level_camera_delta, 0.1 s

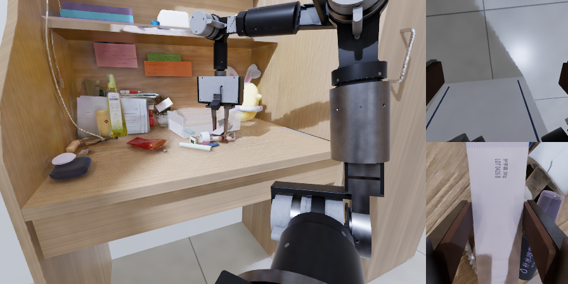R 23 162 662, 0 100 0, -91 0 40, 32. L -355 315 -153, -3 100 -5, 28 -4 -96, 74. Base. Head -62 17. Camera 215, 0 31 95, 100 1 0

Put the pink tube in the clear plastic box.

R499488499500503500493 L500500500500500500500 B500500500 E501500
